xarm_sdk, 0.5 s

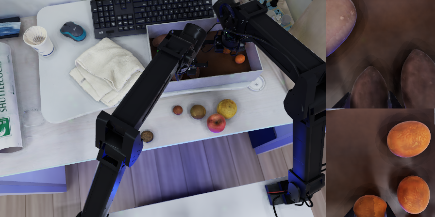R 482 -209 79, 21 -15 -97, -18 -98 11, 25. L 438 -30 87, 33 -8 -94, -24 -97 0, 37. Camera 73 93 821, 31 -6 -95, -18 -98 1
right.set_servo_cartesian([482.3, -209.0, 79.2, 173.7, -13.6, -9.2])
right.set_gripper_position(244)
left.set_servo_cartesian([438.3, -30.1, 87.4, 179.8, -20.2, -13.6])
left.set_gripper_position(361)

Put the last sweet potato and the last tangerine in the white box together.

right.set_servo_cartesian([481.3, -207.3, 78.4, 174.3, -13.4, -9.1])
right.set_gripper_position(196)
left.set_servo_cartesian([449.8, -25.4, 91.1, 180.6, -22.6, -12.9])
left.set_gripper_position(294)
